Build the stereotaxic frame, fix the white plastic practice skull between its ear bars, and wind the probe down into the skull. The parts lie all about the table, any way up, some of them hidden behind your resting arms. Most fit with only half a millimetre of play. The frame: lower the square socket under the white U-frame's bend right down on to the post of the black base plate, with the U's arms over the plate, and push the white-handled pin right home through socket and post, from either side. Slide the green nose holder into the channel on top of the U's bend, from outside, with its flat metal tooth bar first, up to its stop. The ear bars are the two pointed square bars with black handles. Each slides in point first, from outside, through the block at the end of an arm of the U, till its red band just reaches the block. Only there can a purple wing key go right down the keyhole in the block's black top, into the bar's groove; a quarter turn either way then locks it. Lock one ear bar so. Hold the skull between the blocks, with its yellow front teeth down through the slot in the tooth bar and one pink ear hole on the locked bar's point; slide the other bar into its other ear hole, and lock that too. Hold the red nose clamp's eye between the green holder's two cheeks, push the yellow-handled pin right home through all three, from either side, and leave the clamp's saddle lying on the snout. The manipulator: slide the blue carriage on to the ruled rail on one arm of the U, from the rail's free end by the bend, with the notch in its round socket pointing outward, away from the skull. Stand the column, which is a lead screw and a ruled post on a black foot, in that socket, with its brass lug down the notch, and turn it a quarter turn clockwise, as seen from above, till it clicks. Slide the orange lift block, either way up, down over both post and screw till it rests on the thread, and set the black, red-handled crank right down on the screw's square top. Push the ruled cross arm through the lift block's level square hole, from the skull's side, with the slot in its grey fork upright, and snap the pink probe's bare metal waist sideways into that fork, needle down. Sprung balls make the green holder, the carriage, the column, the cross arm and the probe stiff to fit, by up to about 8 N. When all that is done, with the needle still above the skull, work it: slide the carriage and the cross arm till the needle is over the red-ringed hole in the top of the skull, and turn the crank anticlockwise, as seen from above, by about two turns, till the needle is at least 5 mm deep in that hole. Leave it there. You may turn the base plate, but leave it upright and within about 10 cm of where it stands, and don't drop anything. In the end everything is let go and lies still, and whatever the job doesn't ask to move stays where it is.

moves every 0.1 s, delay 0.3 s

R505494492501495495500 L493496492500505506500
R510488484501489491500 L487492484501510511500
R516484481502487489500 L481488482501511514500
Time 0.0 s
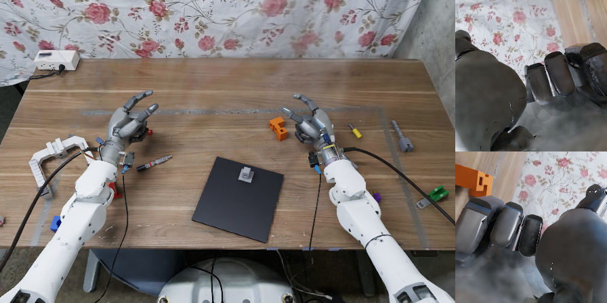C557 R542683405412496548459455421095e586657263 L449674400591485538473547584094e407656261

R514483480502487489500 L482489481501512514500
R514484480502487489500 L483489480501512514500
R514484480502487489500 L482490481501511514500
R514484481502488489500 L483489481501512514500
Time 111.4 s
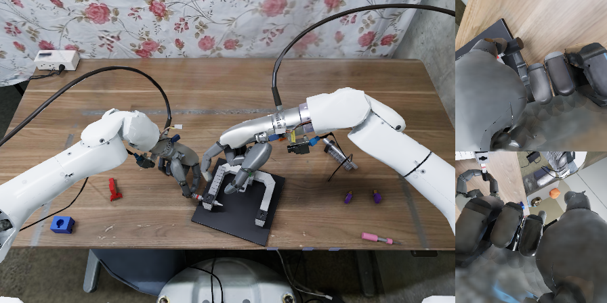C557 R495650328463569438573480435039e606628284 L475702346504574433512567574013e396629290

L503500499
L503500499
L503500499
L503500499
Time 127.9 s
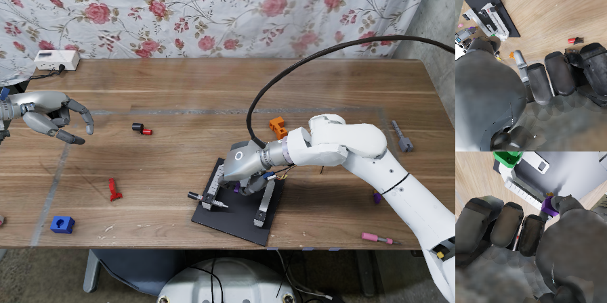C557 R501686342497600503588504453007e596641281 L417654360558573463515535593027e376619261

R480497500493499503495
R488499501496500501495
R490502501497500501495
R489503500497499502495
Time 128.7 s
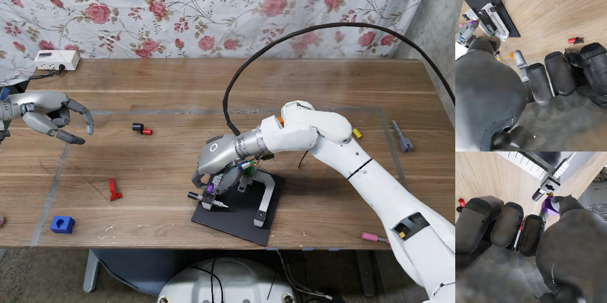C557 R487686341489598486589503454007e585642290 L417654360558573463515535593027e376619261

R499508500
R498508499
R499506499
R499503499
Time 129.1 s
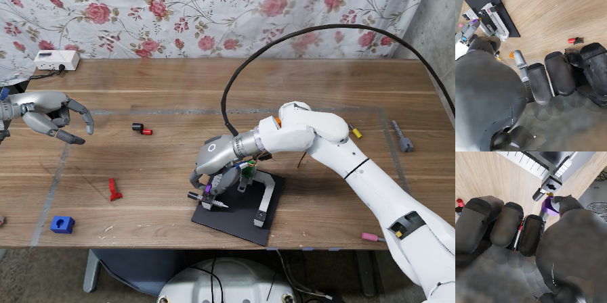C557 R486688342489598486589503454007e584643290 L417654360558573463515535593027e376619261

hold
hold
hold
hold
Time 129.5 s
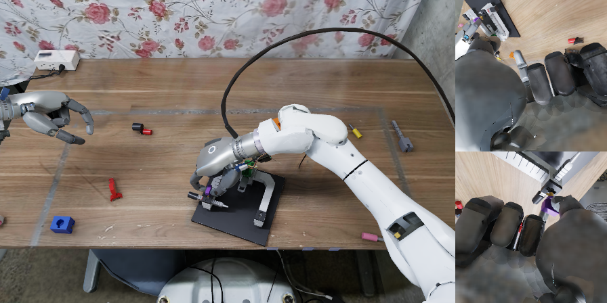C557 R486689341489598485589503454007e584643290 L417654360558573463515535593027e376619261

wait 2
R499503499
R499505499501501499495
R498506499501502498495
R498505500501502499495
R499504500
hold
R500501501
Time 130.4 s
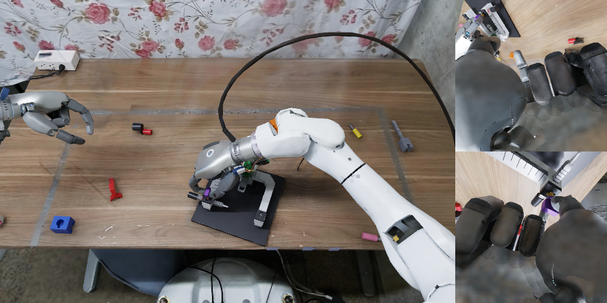C557 R485692341491599487588502452007e584644289 L417654360558573463515535593027e376619261

R500502501
R500502501
R500502501
hold
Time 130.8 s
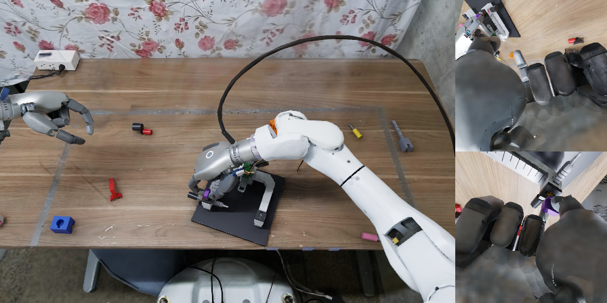C557 R485693341490599487588502452007e583645289 L417654360558573463515535593027e376619261

R501502500
hold
hold
hold
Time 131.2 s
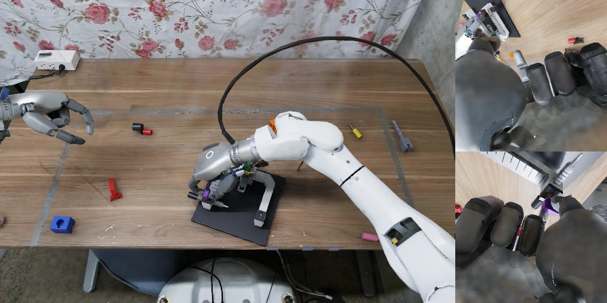C557 R485693341490599487588502452007e583645288 L417654360558573463515535593027e376619261

hold
R500502500
R500504500
R500504499
R500503499
R500503500
R500503500
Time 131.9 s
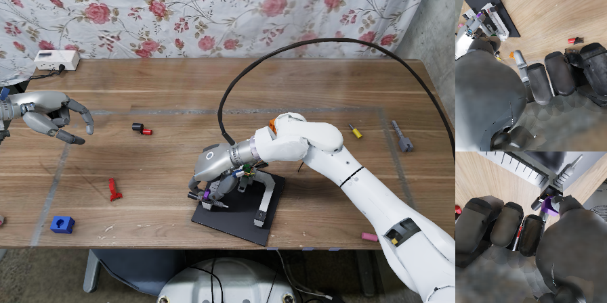C557 R485694341490599487588502452007e583645288 L417654360558573463515535593027e376619261

R500503500
R500502499
hold
hold
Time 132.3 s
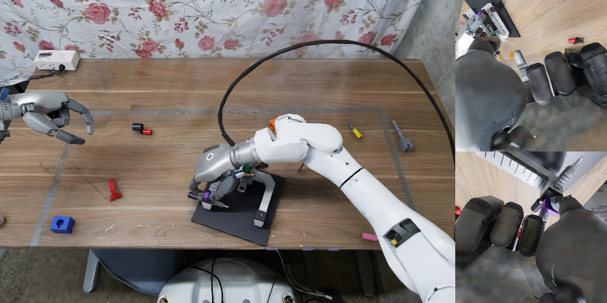C557 R485695341490599487588502452007e583645288 L417654360558573463515535593027e376619261

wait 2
R500501500500493500495
R500500499499485500495
R501500500499482499495
R501501500499482499495
R501501500499482500495
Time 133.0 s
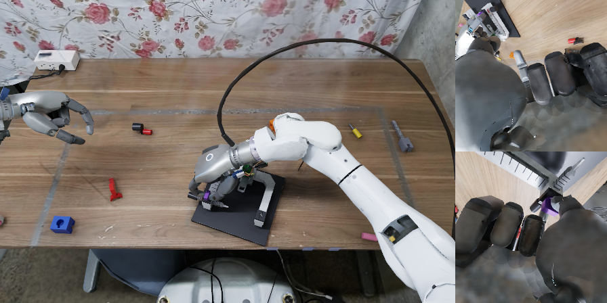C557 R485695341491599486592503461007e580642293 L417654360558573463515535593027e376619261

R501501501499481500495
R501500500499482499495e471446542
R501500500499483499495e471426543
R503500500500480498496e451423536
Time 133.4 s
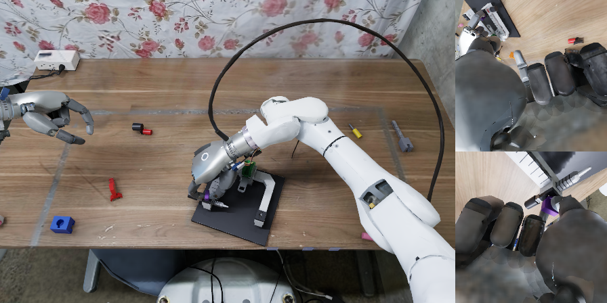C557 R485696341495599484599503487007e569631306 L417654360558573463515535593027e376619261

R504500500500477498496e423433524
R506499501500482498496e433452514
R500500500500500500496
R500500500500500500496
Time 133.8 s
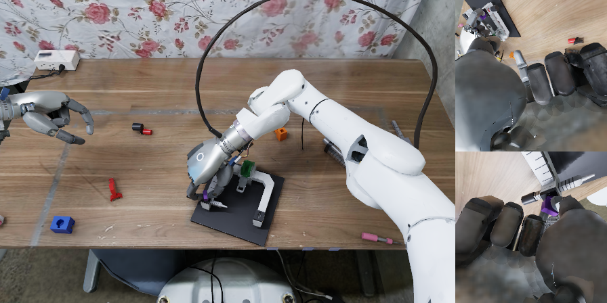C557 R484695341497599484600503501006e561617316 L417654360558573463515535593027e376619261

R495501498
R494500498
R495500498
R495500498
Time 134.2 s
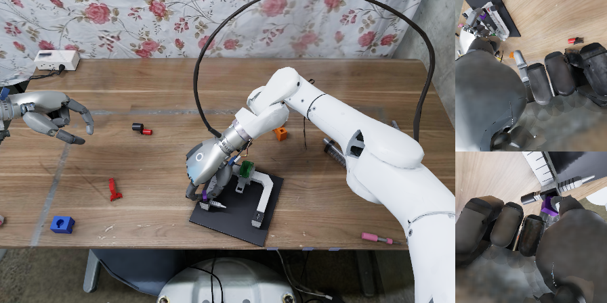C557 R484696341496598483600504501006e560615317 L417654360558573463515535593027e376619261

R495500498
R495500498500500501518
R495500498500500501518
R495500498500500501511
R499501498
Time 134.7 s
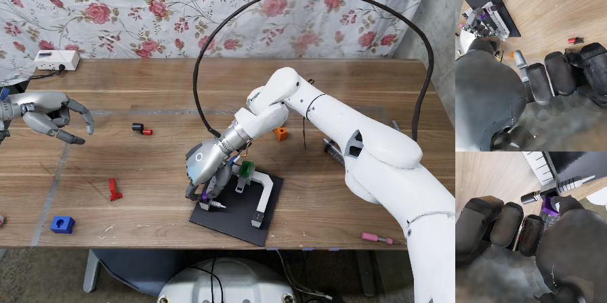C557 R484696341496598483600504501008e560615317 L417654360558573463515535593027e376619261

hold
hold
R499499502
R500492502
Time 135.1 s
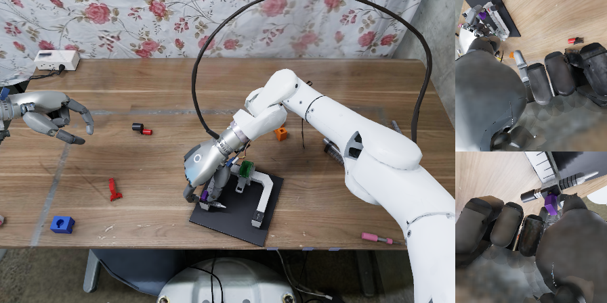C557 R483696340496598483600505501019e560616316 L417654360558573463515535593027e376619261

R500485503
R502468505
R503456506e513469508
R504472506e508474507
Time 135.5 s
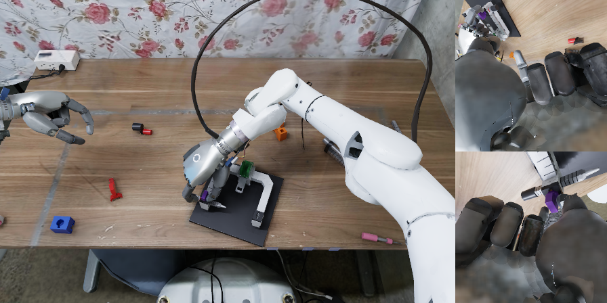C557 R482693340495598483600505501019e561614317 L417654360558573463515535593027e376619261

R506495503501499497500
R505504499
hold
hold
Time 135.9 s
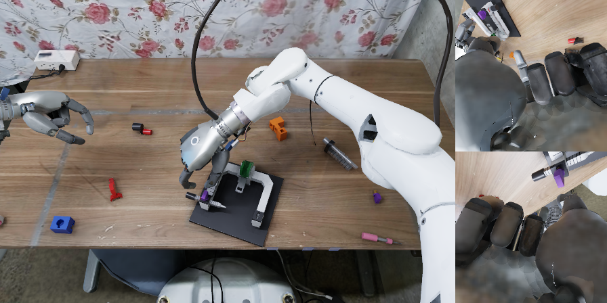C557 R482682342495598482600505501019e564607319 L417654360558573463515535593027e376619261

hold
hold
hold
hold
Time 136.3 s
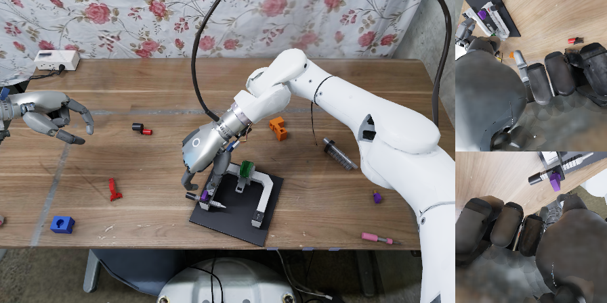C557 R483682342496598482600504501019e568607318 L417654360558573463515535593027e376619261

hold
R512496492500505500500 L508504497503504501500
R524491484499510500500 L517508494506508502500
R532494480499510499500 L521509494507510502500
R527492479498510500500 L522509494507511502500
R529489483497512500500 L523509494508512501500
R526492488498510499500 L519507494507510501500
R525491491497510500500 L519508494507510501500
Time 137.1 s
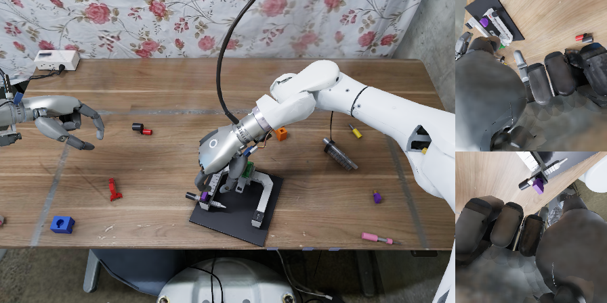C557 R493678337492598481599505485019e587605311 L424658358551578463525527593027e378622263

R529488492496513501500 L523509494509512502500
R526493496497511500500 L519508495506509501500
R523492496497511500500 L520508495507509501500
R528489498496514500500 L524510494509512502500
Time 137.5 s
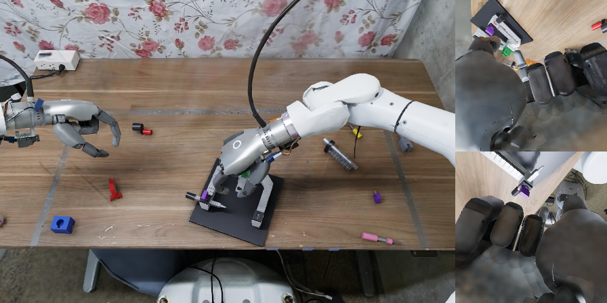C557 R506674335489597479594503467019e603602301 L433662355543583465540518590027e381626266

R525493500497510500500 L519507495506510501500
R522493500496510501500 L519506496507510502500
R527490502494514502500 L523510495509512503500e508504511
R524494504496511500500 L520506495506509501500e505503508
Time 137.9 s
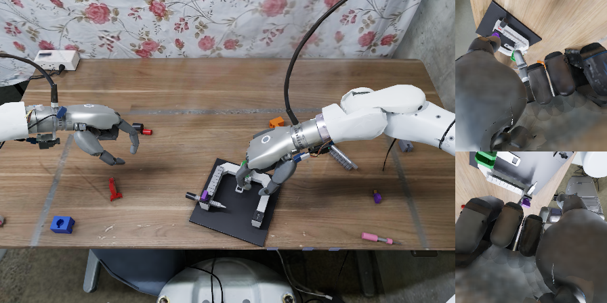C557 R516671335485596477588502452019e614599289 L441665353536587467552510585027e384630269

R521493503496510501500 L519507494506509501500
R527490505494513502500 L524510493509513502500
R524495506496511500500 L519507494506510501500
R521495507495510501500 L518506496506509501500
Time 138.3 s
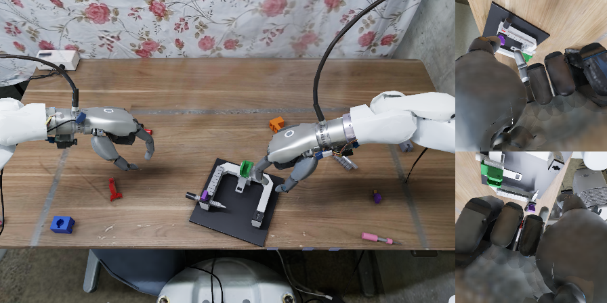C557 R524667335479594473580500439019e619596281 L449669351529592472563504578027e387632273

R526490509493513503500 L522510495509512502500
R523495509496510501500 L520506495506509500500
R522495509495510502500 L519506495506509501500
R526491511493513504500 L523510494509512502500
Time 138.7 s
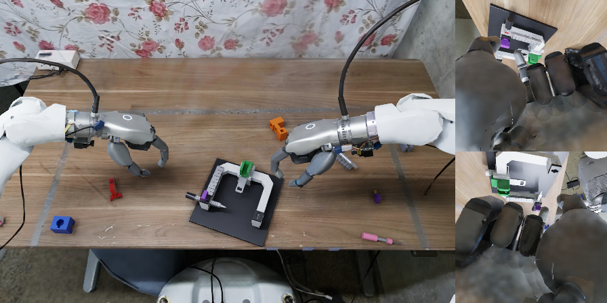C557 R535663339472591469568496427019e622594275 L458673348522595478575498566027e391635277

R524496511495510502500 L520506495507509501500
R522496511495510502500 L518505495506509501500
R525492514493513504500 L523508494509512502500
R522496511495510502500 L520506495506509501500
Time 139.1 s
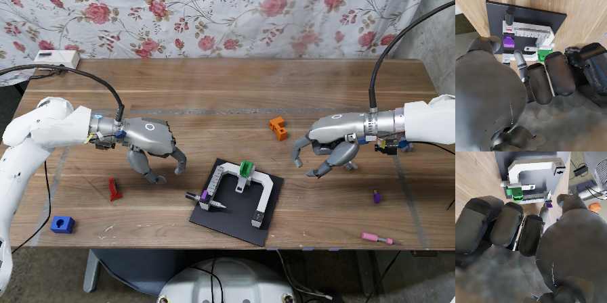C557 R544661343464588468557493418019e623592270 L466676346517597484583494555027e397638281

R523497511493510503500 L519506495506509500500
R527494516492513506500 L522508495509512502500e513501511
R522496514495510504500 L519505495506509501500e508499509
R521497513494508503500 L518505495506509501500
